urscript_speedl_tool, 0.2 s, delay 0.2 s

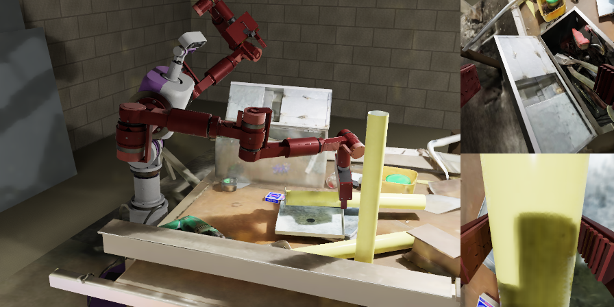R 416 829 1772, 12 94 33, -5 34 -94, 58. L 117 365 2295, 65 76 -9, -57 41 -72, 92. Base. Head -12 49. Camera 904, 0 34 94, 100 0 0

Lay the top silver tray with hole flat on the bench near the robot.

speedl(in_tool([0.089, -0.123, -0.260, 0.09, 0.60, -0.35]), a=5) # right
rq_move(206) # right
speedl(in_tool([0.000, 0.000, 0.000, 0.00, 0.00, 0.00]), a=5) # left
rq_move(0) # left
set_base([0.000, 0.000, 0.00])
set_head([0.00, 0.00])
